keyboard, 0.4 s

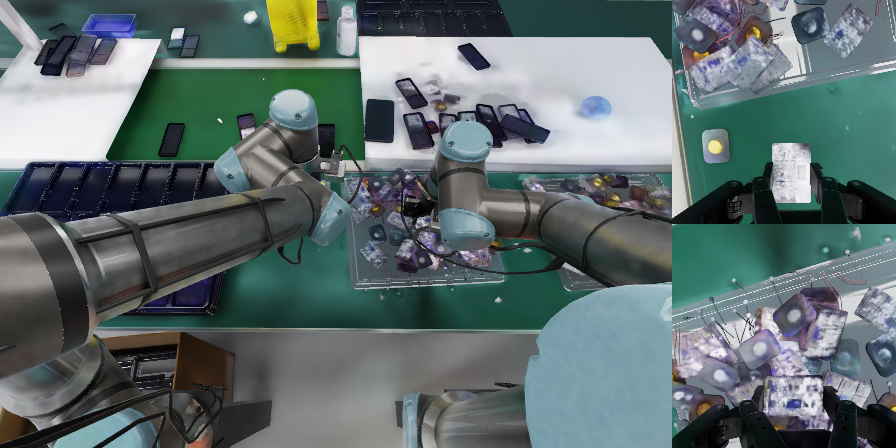R 229 690 364, 8 99 6, -97 6 22, 65. L -66 685 406, 0 100 0, -14 0 -99, 42. Camera 741, 1 89 46, 100 -1 0

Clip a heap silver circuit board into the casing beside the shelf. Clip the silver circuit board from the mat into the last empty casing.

R> x40 L> a93 r2 w64 e18 x40
